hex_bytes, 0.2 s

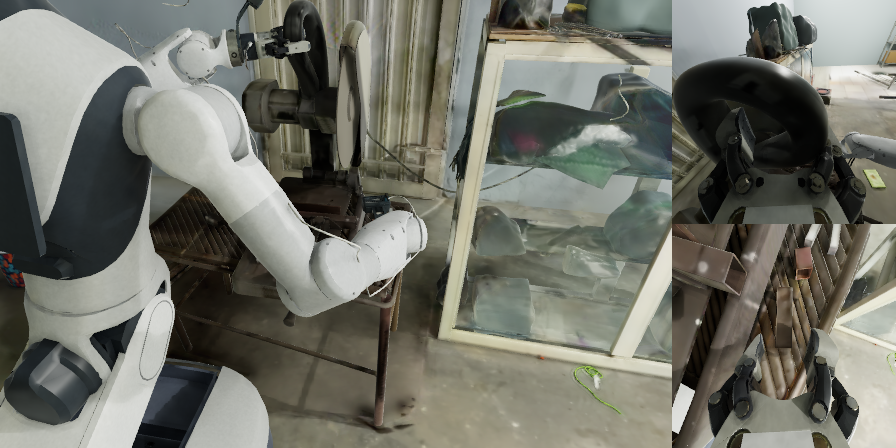R 109 708 973, -11 64 76, 99 0 14, 57. L -68 203 1061, 99 -9 14, 14 9 -99, 85. Camera 749, 0 55 84, 100 1 0

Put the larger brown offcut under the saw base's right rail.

7DB8028317E88028178DE80F7D780E8037FC7F9556
